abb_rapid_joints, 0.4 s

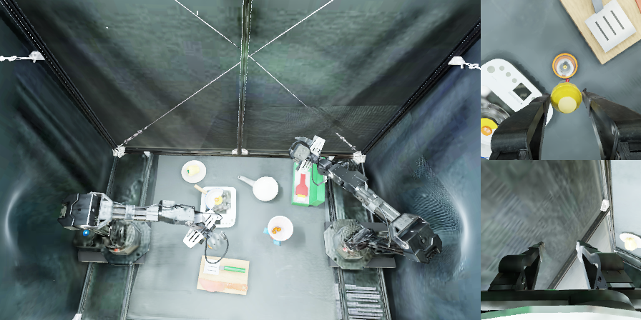R joints -54 -21 38 -180 -10 139, 344 -218 272, 72 52 -46, -69 43 -58, 45. L joints 5 -3 31 -9 50 48, 8 120 115, -11 -23 -97, -78 62 -6, 32. Camera -206 16 1263, 43 -2 -90, 2 -100 3
T_ROB_R: MoveAbsJ [-54.2,-21.1,38.2,-179.5,-9.9,139.3], vmax, fine, tool0;
T_ROB_R: g_MoveTo 45.5;
T_ROB_L: MoveAbsJ [5.3,-3.5,30.6,-9.0,50.4,48.1], vmax, fine, tool0;
T_ROB_L: g_MoveTo 32.4;

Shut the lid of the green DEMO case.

T_ROB_R: g_MoveTo 46.3;
T_ROB_L: MoveAbsJ [5.9,-1.0,31.8,-11.3,48.1,45.6], vmax, fine, tool0;
T_ROB_L: g_MoveTo 0.0;
